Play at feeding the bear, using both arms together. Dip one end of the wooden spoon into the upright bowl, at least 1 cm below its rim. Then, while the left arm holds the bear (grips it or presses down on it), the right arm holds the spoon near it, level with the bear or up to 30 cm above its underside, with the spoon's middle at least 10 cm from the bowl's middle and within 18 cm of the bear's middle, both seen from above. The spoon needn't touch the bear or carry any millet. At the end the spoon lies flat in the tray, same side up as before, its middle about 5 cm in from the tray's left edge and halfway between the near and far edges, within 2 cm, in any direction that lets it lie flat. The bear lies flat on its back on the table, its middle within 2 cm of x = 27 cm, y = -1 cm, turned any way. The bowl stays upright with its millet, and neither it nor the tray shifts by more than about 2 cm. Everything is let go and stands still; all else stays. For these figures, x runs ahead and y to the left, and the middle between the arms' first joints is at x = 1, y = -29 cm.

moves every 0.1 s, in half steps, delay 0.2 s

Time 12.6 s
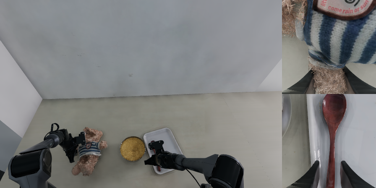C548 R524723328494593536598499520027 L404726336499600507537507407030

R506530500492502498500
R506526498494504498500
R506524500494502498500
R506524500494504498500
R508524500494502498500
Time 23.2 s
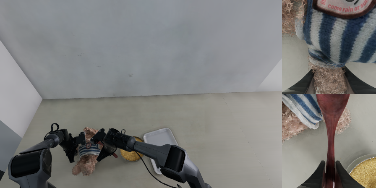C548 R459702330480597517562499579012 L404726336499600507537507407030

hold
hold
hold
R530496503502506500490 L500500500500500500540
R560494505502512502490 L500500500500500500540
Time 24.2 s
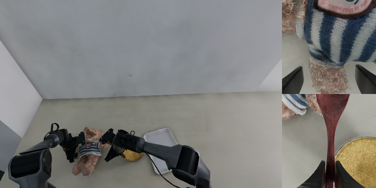C548 R472700330482596520566497575012 L404725336499600507537507407069

R585514514504520506490 L500436496
R583516514504520506490 L500434496
R583520514504520504490 L500426496
R584522512504520504490 L500418496
R584522512504522506490 L500416494
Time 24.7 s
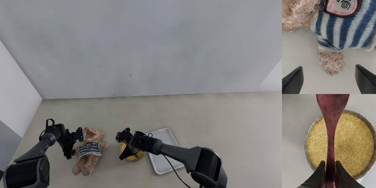C548 R489701332483595525576497565012 L404714337499600508537507407069

R584526510504522506490 L500444494
R584530510504524506490 L500472492
R578530510504524504490 L500490494
R574538510502524504490 L500494496
R574546510500524502490 L500494498
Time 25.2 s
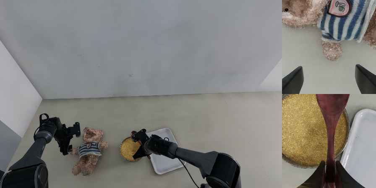C548 R507706333484594529584497554012 L404702336500600508537507407069

R566546507498522502490 L500496498
R560554505496522500490 L500496498
R554560505496520500490
R542554504496516500490
R534556502494512498490
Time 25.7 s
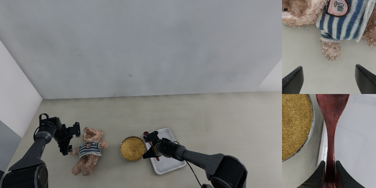C548 R520714335489594531592498540012 L404702336500600507537507407069

R526554501494510498490
R522552499494510498490
R520546497494508498490
R516540497494506498490
R512536497496506500490
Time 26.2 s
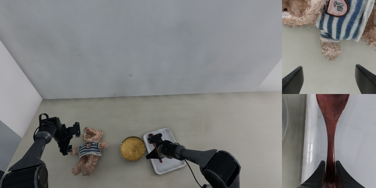C548 R525723335492595530594497534012 L404702336500600507537507407069

R510532494
R510530494
R512528495
R512528495496504498490
R512526495494504498490
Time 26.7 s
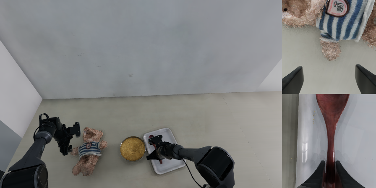C548 R526728336493595529595498532012 L404701336500600507537507407069

R510520494494504500490
R508516494
R506512494
R506512492
R506510492
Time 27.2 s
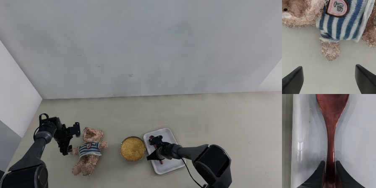C548 R527730336493596528595497532012 L404701336500600507537507407069

R508510492
R506510494
R504508494
R502504498
hold
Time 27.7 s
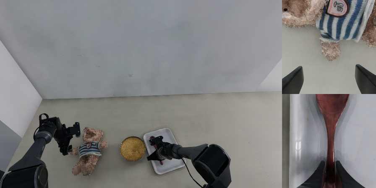C548 R527731335494596527595498530012 L404701336500600507537507407069

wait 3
R500500500502500500521
R500500500500500500521
R500500500500500500515
hold
hold
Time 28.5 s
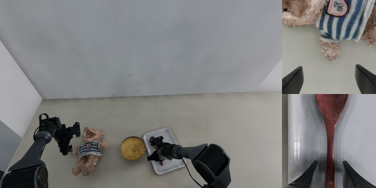C548 R528732335493596527595498530031 L404701336500600507537507407069

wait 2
R500474496500500496500
R502450492500498492500
R505422488500500492500
R503406484
R501392476500500502500
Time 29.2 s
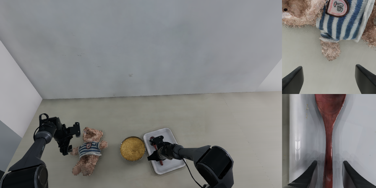C548 R529728334496596527595496530032 L404701336500600507537507407069

R501384470500500508500
R499418478500498508500
R499456488
R496482496
R496488500
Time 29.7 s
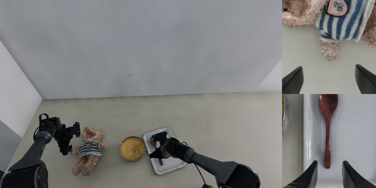C548 R530709330495596527596497529032 L404701336500600507537507407069

R496488502
R496488504
R496492502
R496494502
R498498500
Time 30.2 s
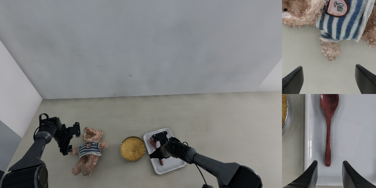C548 R529708330494596526595498530032 L404701336500600507537507407069

hold
hold
hold
hold
hold
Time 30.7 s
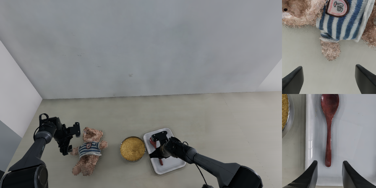C548 R529708330494596527595498530032 L404701336500600507537507407069

hold
hold
hold
hold
hold
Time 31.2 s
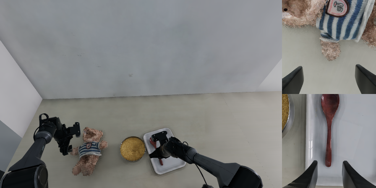C548 R529708330494596527595498530032 L404701336500600507537507407069

hold
hold
hold
hold
hold
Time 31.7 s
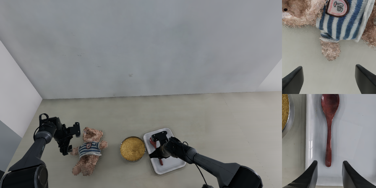C548 R529708330494596527595498530032 L404701336500600507537507407069

done
